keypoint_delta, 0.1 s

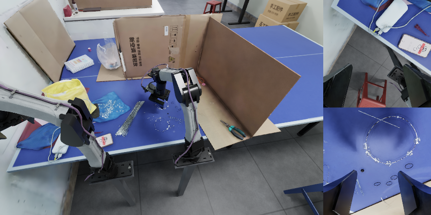R 14 738 698, -10 99 12, 40 -7 91, 70. L -526 463 315, -38 84 39, 71 -1 71, 87. Camera 793, 0 75 67, 100 0 0

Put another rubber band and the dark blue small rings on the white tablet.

R571492497516503505509498498 L500500500
